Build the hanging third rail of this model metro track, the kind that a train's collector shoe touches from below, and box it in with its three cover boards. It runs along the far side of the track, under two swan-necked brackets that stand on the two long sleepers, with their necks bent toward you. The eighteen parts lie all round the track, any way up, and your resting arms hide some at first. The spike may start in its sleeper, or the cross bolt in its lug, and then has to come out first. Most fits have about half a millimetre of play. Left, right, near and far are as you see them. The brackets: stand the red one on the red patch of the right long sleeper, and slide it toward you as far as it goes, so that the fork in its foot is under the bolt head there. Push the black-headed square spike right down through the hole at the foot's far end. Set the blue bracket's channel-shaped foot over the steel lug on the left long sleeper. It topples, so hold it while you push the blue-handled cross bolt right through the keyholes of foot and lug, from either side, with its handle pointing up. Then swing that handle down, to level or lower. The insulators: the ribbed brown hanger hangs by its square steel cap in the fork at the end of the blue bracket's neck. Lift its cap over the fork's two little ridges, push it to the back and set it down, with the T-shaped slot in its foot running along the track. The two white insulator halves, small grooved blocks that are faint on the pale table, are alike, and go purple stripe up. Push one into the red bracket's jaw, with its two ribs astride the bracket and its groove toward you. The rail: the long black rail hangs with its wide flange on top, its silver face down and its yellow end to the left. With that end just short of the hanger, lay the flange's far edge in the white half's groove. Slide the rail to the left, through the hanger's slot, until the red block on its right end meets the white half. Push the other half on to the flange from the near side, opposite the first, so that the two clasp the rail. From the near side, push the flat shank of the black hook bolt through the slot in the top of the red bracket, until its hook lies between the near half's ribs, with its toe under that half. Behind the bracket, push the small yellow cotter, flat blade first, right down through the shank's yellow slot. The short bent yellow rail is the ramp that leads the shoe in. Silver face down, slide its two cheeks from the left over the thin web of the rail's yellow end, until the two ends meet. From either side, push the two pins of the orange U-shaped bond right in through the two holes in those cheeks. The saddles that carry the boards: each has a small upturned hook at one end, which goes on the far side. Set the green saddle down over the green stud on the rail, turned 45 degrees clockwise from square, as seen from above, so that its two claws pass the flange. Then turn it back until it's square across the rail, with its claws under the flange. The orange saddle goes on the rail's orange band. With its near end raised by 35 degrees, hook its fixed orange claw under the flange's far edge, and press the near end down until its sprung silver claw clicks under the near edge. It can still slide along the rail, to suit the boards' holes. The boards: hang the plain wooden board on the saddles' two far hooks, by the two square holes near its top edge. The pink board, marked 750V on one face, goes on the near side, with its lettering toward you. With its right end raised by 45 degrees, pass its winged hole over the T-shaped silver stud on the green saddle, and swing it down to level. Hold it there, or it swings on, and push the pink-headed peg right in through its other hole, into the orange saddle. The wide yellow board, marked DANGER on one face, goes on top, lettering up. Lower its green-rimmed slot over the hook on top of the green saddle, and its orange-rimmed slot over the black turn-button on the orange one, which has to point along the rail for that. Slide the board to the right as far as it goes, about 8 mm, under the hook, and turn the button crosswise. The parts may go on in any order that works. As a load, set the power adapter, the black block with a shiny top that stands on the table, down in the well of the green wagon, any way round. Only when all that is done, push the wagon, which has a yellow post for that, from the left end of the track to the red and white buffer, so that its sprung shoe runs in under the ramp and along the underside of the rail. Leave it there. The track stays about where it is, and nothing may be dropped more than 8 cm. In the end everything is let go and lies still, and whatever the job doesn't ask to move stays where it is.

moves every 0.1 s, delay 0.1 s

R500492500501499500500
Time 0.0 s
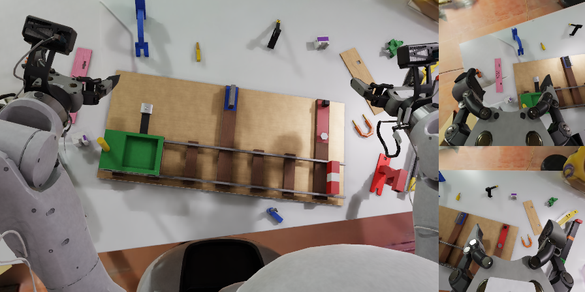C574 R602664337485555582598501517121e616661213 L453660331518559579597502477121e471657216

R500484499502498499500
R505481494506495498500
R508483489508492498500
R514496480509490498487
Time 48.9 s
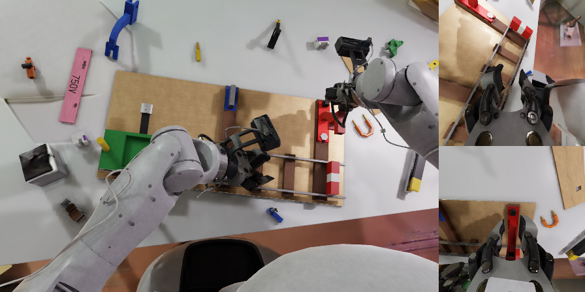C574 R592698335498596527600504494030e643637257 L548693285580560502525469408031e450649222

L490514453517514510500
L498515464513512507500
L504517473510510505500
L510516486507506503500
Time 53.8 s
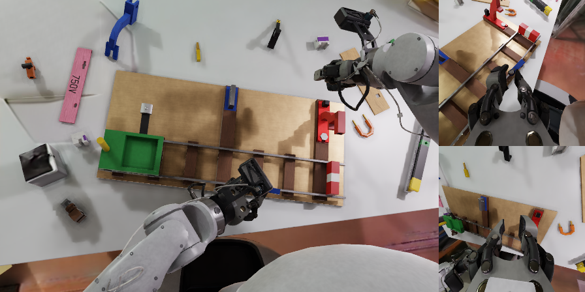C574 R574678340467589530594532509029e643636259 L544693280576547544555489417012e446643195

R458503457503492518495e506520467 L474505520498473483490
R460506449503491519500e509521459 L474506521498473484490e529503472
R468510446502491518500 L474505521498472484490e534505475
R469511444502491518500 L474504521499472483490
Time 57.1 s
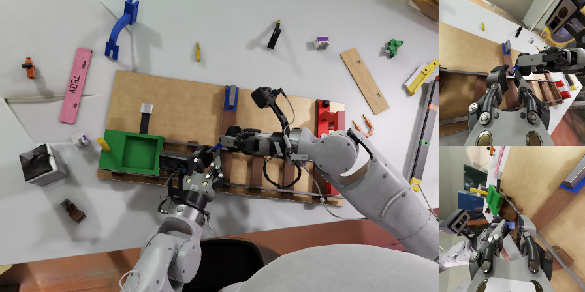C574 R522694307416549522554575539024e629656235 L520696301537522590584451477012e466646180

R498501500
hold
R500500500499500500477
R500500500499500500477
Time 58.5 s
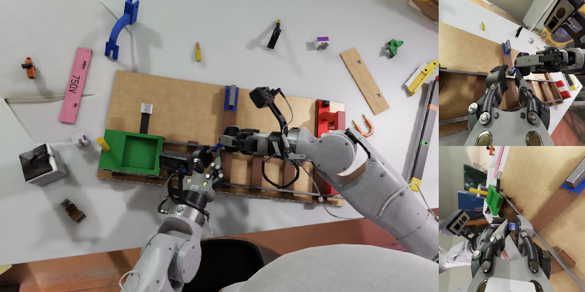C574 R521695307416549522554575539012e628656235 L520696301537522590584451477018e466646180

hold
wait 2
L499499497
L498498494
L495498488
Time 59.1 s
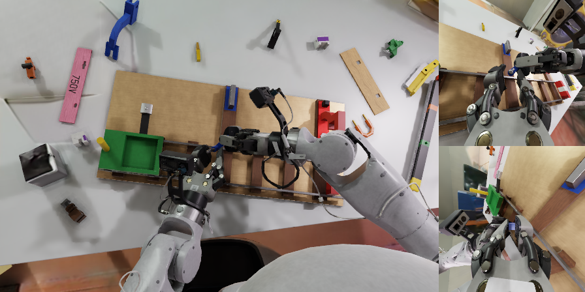C574 R521695307416549522554575539012e628656235 L520696300537521590584451477022e466646180

L493499485
L495500489
L496500491
L495499490
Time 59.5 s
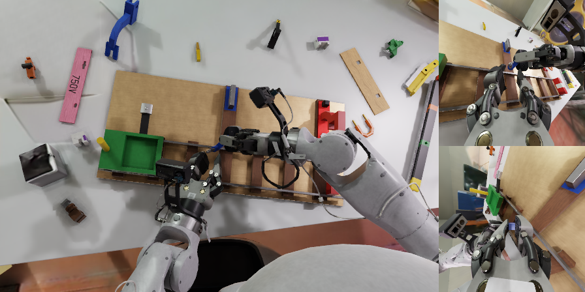C574 R521695307416549522554575539012e628656235 L518695296537521590584450477022e464643177

L495500490
L496500491
L496499492
L496500492
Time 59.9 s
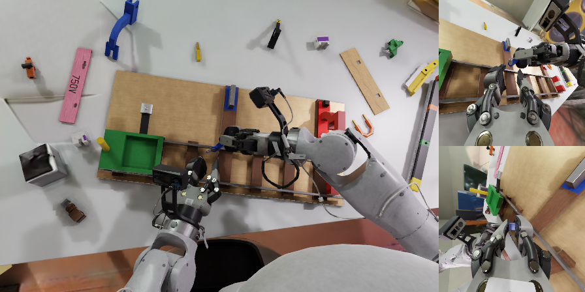C574 R521695307416549522554575539012e628656235 L517694293537521590584450477022e463641174

L496500492
L497500494
L498501496
L499501498
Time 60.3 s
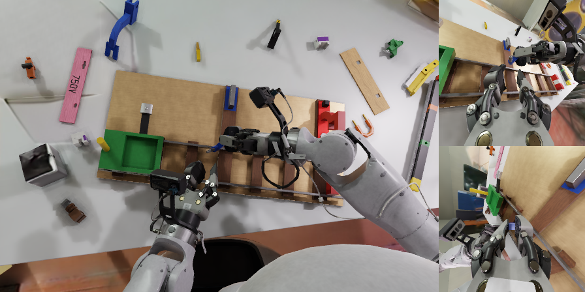C574 R521695307416549522554575539012e628656235 L516694291537521590584450477022e462640173

L499501499
L499501499
L499501499
L499501499
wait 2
R500498503501498500490 L500493502
R501495507503496499490 L499486504500500501500
R496496512510490497490 L494480511499501503500
R490500514516484495490 L490478516497502505500
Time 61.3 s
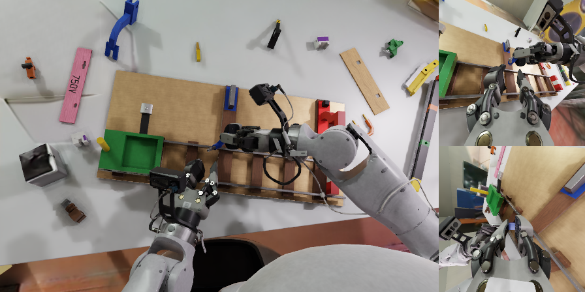C574 R521693309415549518552571548012e627655240 L515690292537524589585452477022e460639173

R486501516519479493490 L479478528497503507500
R485500518522476492490 L470481536497503508500
R485500521523476491490 L462483543497503510500
R484501520523476491490 L460486546496504511500
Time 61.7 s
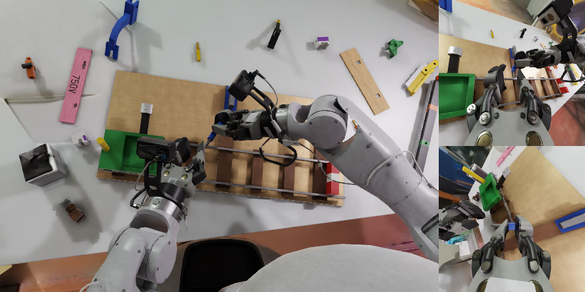C574 R516694314416555507539550578012e623651252 L506685303538534586588459477022e454640179

R483501519523475492490 L458487548496504511505
R484502519523475492490 L457490548496504511505e482509543
R488509515521478493490 L458493548496504511500e484507545
R492514509518480494490 L457494548496504511500
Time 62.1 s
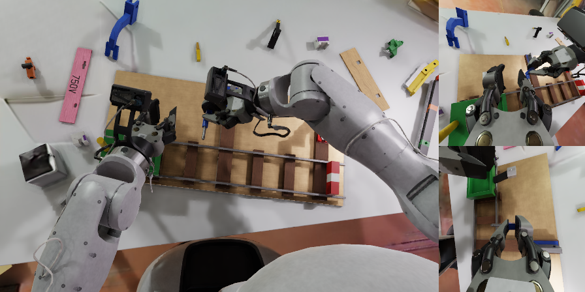C574 R510696321423564498510516598012e614643266 L490682321538547580592472473026e445642195

R497519503512486495490 L457496548495504511500
R498518502508492496490 L457498548495504511500
R499516500503496498490 L459501547495504511500
R499511499e497493506 L459503547495504511500
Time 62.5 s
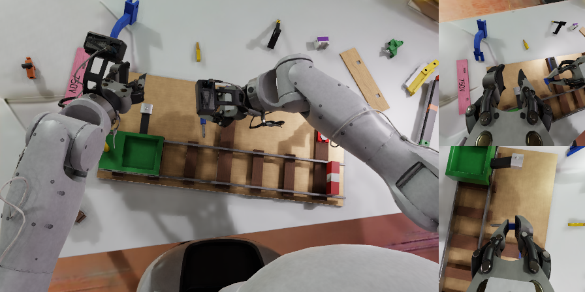C574 R509703322428569495493500600012e608639271 L473682339534559573594485469026e439642216

R500506500e501493507 L461506547495504510500
R502503500 L463509546495503510500
R502501501 L475512540496503508500e512493548
L486514535497503506500
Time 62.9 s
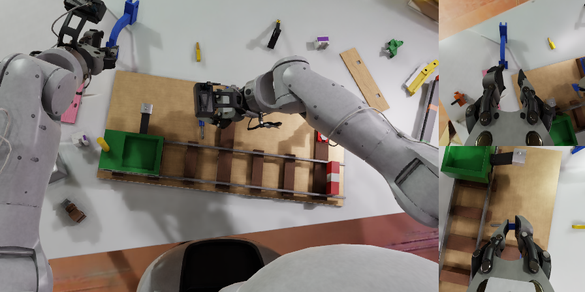C574 R508705322428570495492500600012e607637272 L456687359528571565593498463026e440637238

L497514526498501503500
Re503494505 L503511519
Re504493506 L507509512
R502501501 L505507508
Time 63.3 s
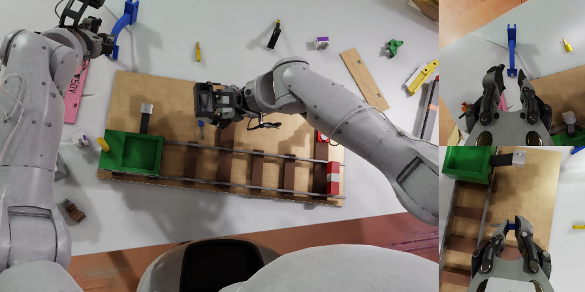C574 R509705322429570495492500600012e608636273 L456693367526573564593500462026e445636248

L504502505
L503500503
L503499502
L503499501
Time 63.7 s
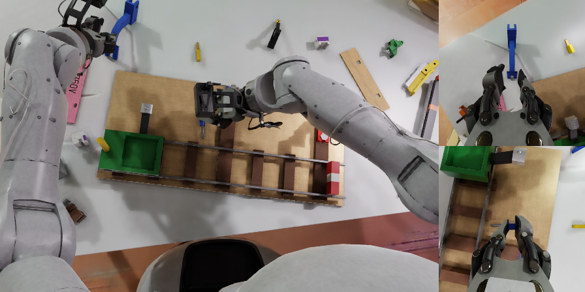C574 R509705322428570495492500600012e608636273 L456694368526573564593500462026e446636250

L503499501
L503499501
L502499501
hold
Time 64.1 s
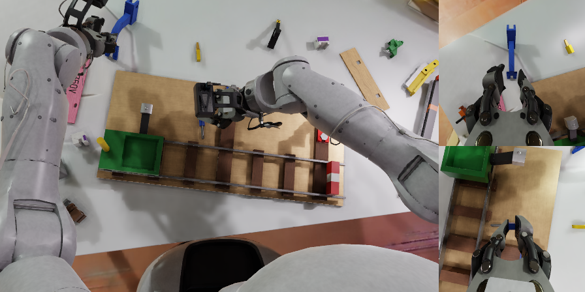C574 R509705322428570495492500600012e608636274 L457694368526573564593500462026e446636250

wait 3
R500503500
R500505500501501500490
R500505499
R499504497
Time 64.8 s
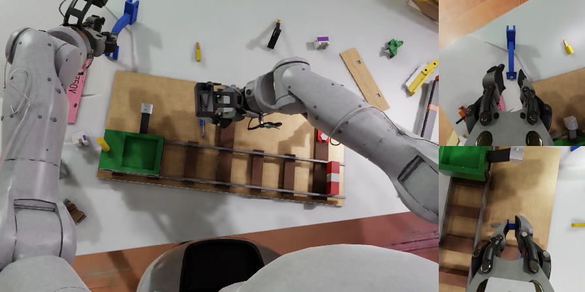C574 R509706323428570496493499600012e608636273 L457694368526572564593500462026e446636250

R500503499
R500502499e499496503
R498500498500499500517e499496503
R500500500500499500517
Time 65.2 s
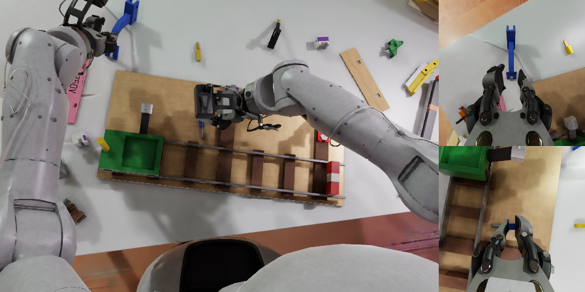C574 R509707322428569496493499600013e608636274 L457694368526572564593500462026e446636250

R500500500500500500513
hold
hold
hold
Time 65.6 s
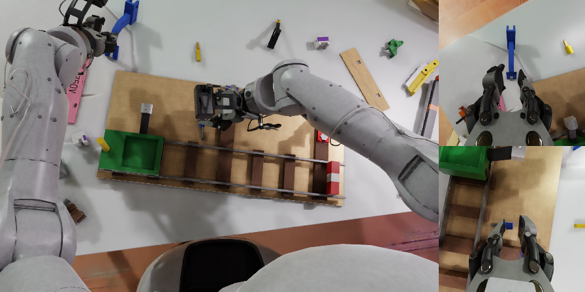C574 R509707322428570496493499600028e608635274 L457694368526572564593500462026e446636250

hold
R502498500
R504496500
R509492501
R512489502
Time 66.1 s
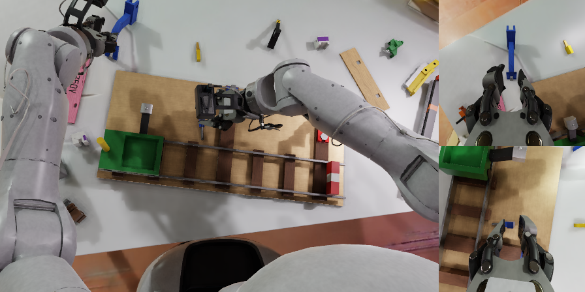C574 R510706322428570495493499600028e611635274 L457694368526572564593500462026e446636250

R516485504
R519482504e524489505
R513488503e516490505
R508498502
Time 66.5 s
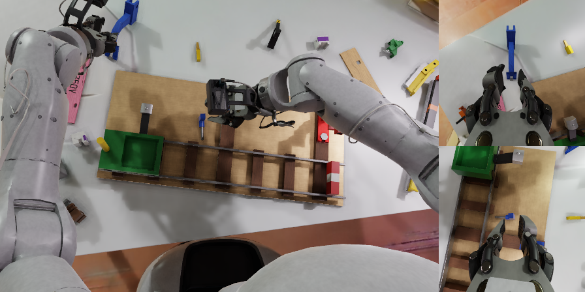C574 R516700323428569496493499600028e617633275 L457694368526572564593500462026e446636250

R502501500
hold
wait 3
L502507506
L504513512
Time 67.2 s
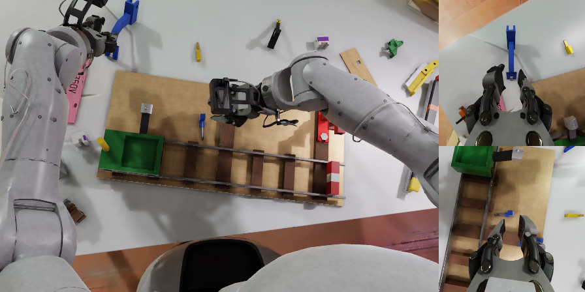C574 R516700323428569496493499600028e618632275 L457694369526572564593500462026e447636250

L505514512
L504511511
L503509509
L502508508
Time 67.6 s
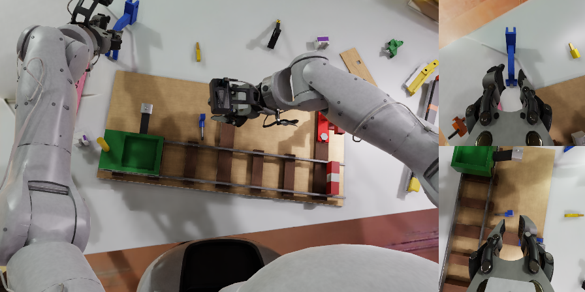C574 R516700323428569496493499600028e618632275 L459700373527572564592500462026e451634257

L501506505
L501503503
L500501502499500501474
L500500501499500501474
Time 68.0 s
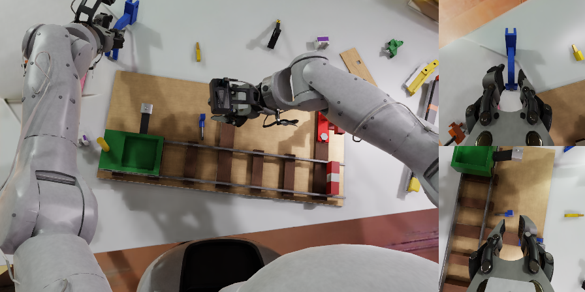C574 R516700323428569496493499600028e618632275 L459701375526573564593500462015e453633259

L500500500500500500486
L499501500500500500486
L499501500500500500486
L499497499
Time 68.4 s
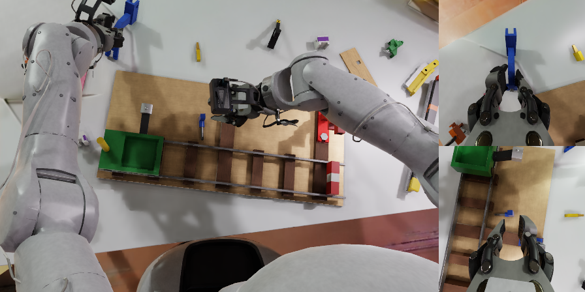C574 R516700323428569496493499600028e618632275 L460701375526573563592500462015e453633260

L499494499
L498489500
L497485500
L498479500
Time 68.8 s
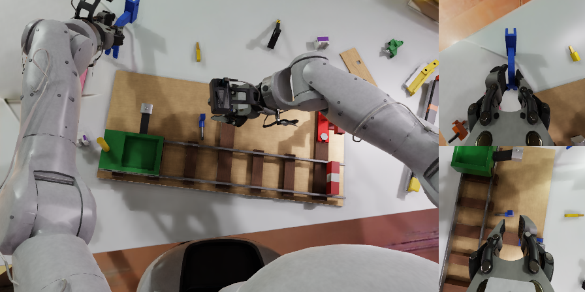C574 R516700323428569496493499600028e618632275 L460698375526573563592500462015e452633259

L498477499
L498486500
L497496500
L497501499
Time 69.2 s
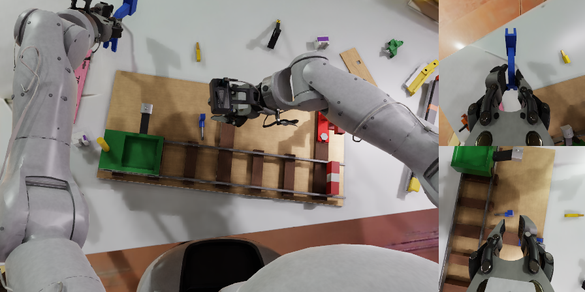C574 R516700323428569496493499600028e618632275 L460691375526573563592500462015e450633257

L497501499
L498500499
L498500499
hold
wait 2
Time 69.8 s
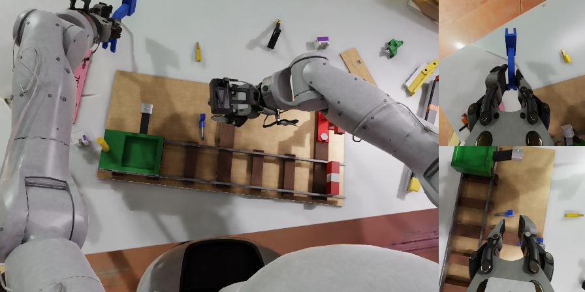C574 R516700323428569496493499600028e619632275 L459691375526573563592500462015e450633257

hold
R505494500 L500493500
R511489500499501501500 L500485500499499499490
R514480497495506504500 L506481499496497497490
R516475493491510506500 L511480497493495496490
R516468483487514508500 L526484495490494493490
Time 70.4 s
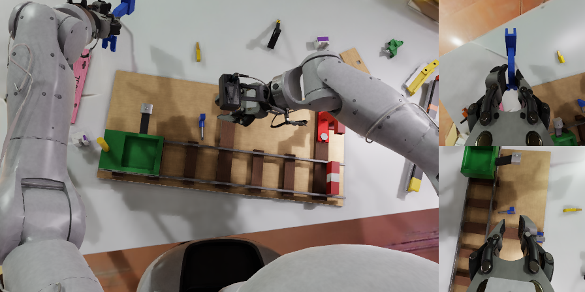C574 R520694321425567496499505600028e625632273 L460687373526576560594495466015e450633257

R516464476484517510500 L537488492488493491490
R517462471484516511500 L548494489485492489490
R518464471484516510500 L552495487484491488490
R520470478486515508500 L555496486483491487490
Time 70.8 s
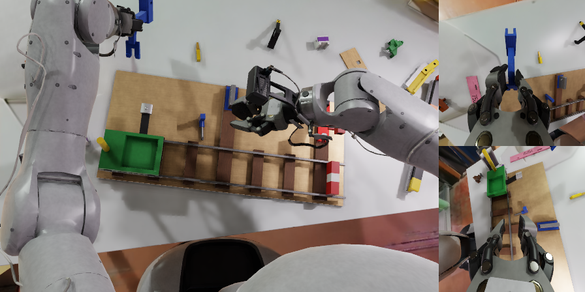C574 R526679312416554502520529594028e641632264 L475684368529584546596477482015e455634260

R521475485489512507500 L554496486483490487490
R523483500490511507495 L554497487483490487490
R524490511490511506495 L554497486482490487490
R525499527488514507500 L553497485482490488490
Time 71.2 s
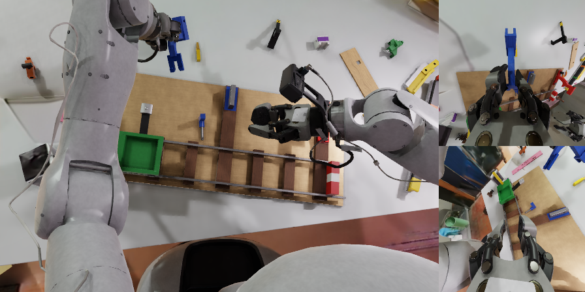C574 R534669309411545508532547582025e652631255 L496684360539588528591458506014e465634265

R525503537486516509500 L554497485482491488490
R522509545484518509500 L548498486484492489490
R517510547483518510500 L541498489487493490490e510495507
R504510541486516509500 L531498492492496494490e502497503
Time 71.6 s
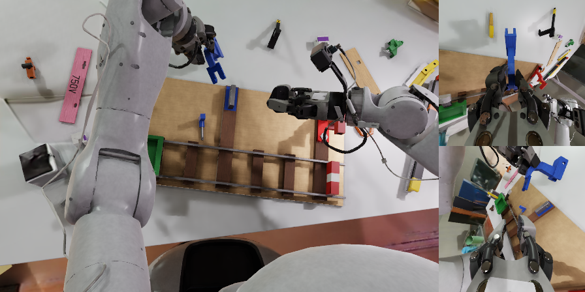C574 R545671326409535522541571557023e652632253 L519683353553584510578447533014e474633268

R496510535488514507500 L520500494497499499490
R482509525488512508500 L514499496
R474509520489511508500 L513500496
R473508511493506505500 L507501498
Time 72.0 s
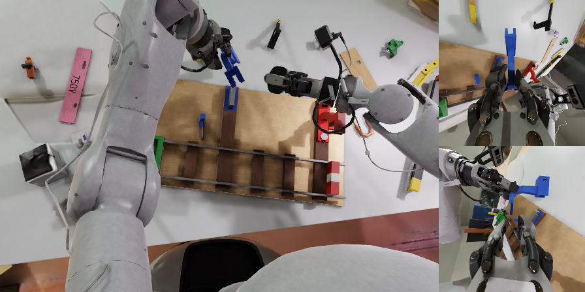C574 R542675338411530533542582538023e646636255 L524683351553584509577448536014e475632269

R477505508497503503500e478513503 L503500499e491496502
R484502506e484510502 Le489495502
R488501503 L497501501
R493501501
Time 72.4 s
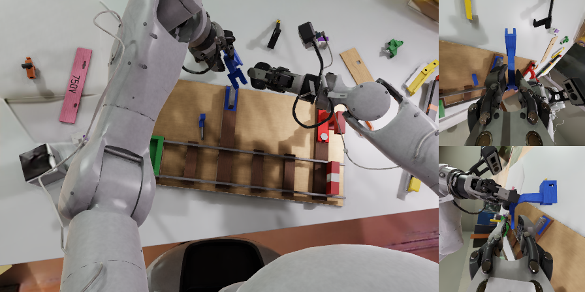C574 R535678341411528536541585532023e638641257 L525684350553584508577447536014e473632269

R497500500
L502499500
hold
hold
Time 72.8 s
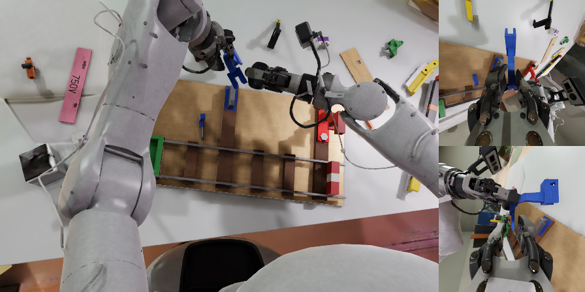C574 R534678341411528536540586532023e637641257 L525683350553584509577448535014e473632269

hold
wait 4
R493502502
R488504504
R490502502
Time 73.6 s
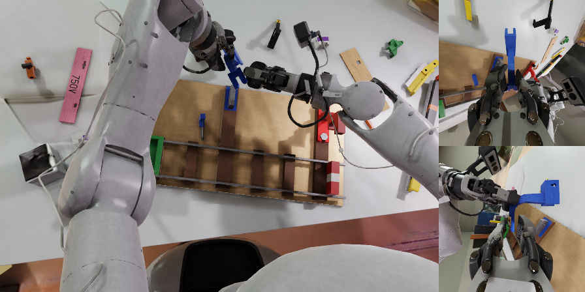C574 R532679342411528536541585532023e636642258 L525683350553584508577448535014e473632269

R492502502
R492503503
R491503502
R494501501
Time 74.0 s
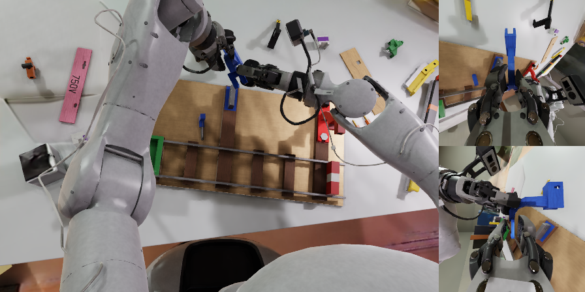C574 R529680343411528536541586532023e633642259 L525683350553584508577448535014e473632269

R495501501
R494502501
R494502501
R495501501
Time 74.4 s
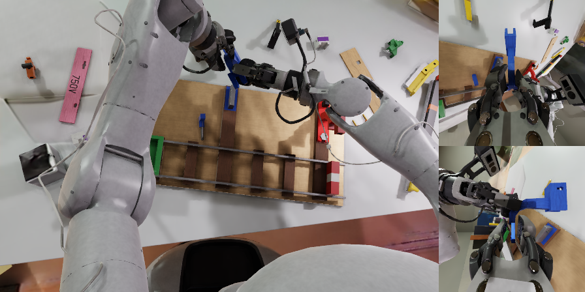C574 R526680344411528536540586532023e630642260 L525683350553584508577448535014e473632269

R496501501
R497501500
hold
R499500499500500500477
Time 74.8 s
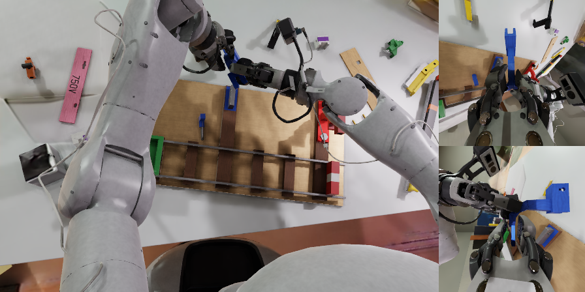C574 R525680344411528536540586532023e629643261 L525683350553584508577448535014e473632269

R500500499500500500477
R499499499500499500488
R499499499500499500488
R499500499500500500488
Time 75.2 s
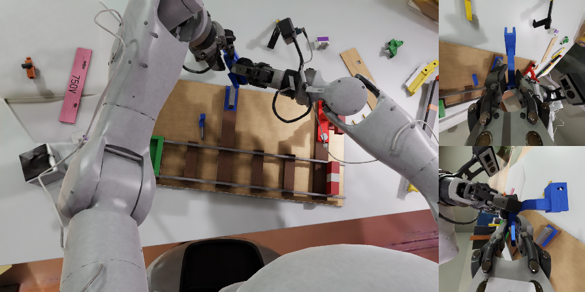C574 R526681345411529536541585532013e629643261 L525683350553584509577448535014e473632269

hold
hold
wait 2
L500500500500500500514
L500500500500500500510
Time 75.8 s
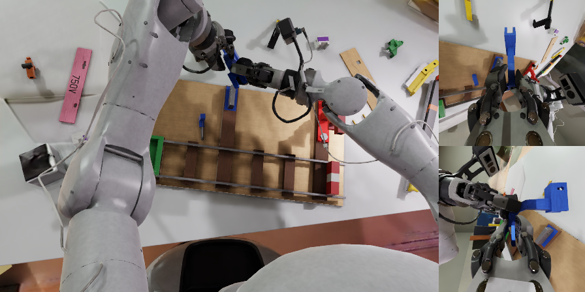C574 R525681344411529536541585532013e629643261 L525683350553584508577448535016e473632269

L500500500500500500507
R502501502
R502501502
R501500501
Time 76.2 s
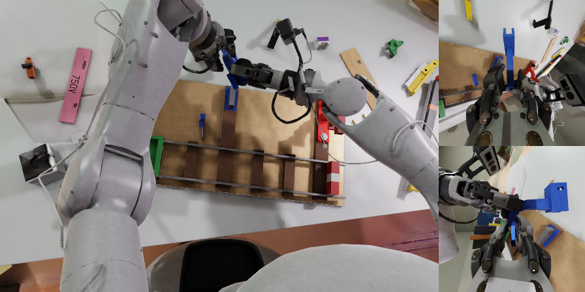C574 R525681344411528536541585532013e629643261 L525683350553584508577448535024e473632269

L499497500
L497495499
L493490499
L491487498
L488481498e478491501
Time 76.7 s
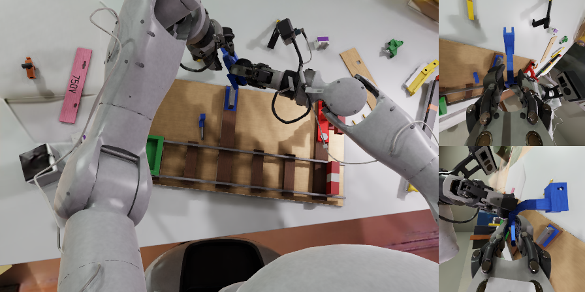C574 R525681344411529536541585532013e629643261 L523680350553584508577448536024e470631269

L485475498e474488501
L486485500
L497495500
L501501498
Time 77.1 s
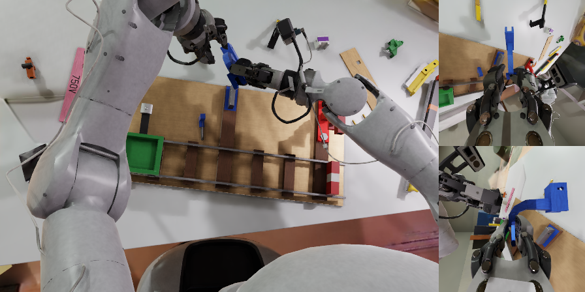C574 R525680344411529536541585532013e630642261 L519674350553584509577448535024e464628269

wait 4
R507498500 L496494498501501501500
R514496500500500499490 L492488498502502502500
R524492506501502494490 L490487497506508505500
R530489512503504489490 L490487496510513508500e478486500
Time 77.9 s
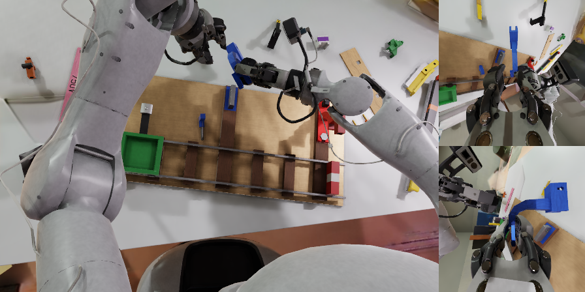C574 R529680344412531537543585532013e633641260 L517671348552585509580448531024e462628269

R539482518506505485490 L493495491512517510500e475487497
R545480521507506482490 L493504487513519512500
R543480520506505484490 L498510483513522513500
R536482518505504487490 L499514482514525513500
